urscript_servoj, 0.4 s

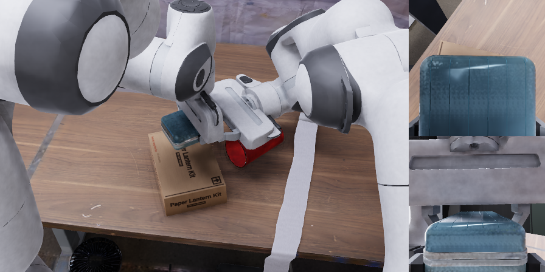R joints 18 49 -7 -94 75 72 -100, 502 71 157, -57 82 -1, 82 57 -1, 76. L joints -34 6 17 -137 -3 143 -95, 477 107 173, 0 1 -100, 82 57 0, 77. Camera -180 4 833, 69 8 -72, 12 -99 0
servoj([0.3073, 0.8503, -0.1308, -1.6328, 1.3093, 1.2649, -1.7445]) # right
rq_move(5) # right
servoj([-0.5936, 0.1047, 0.3034, -2.3994, -0.0472, 2.4984, -1.6540]) # left
rq_move(5) # left

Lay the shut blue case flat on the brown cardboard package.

servoj([0.3088, 0.8500, -0.1314, -1.6336, 1.3075, 1.2697, -1.7523]) # right
rq_move(0) # right
servoj([-0.5930, 0.1031, 0.3016, -2.3978, -0.0460, 2.4953, -1.6554]) # left
rq_move(136) # left
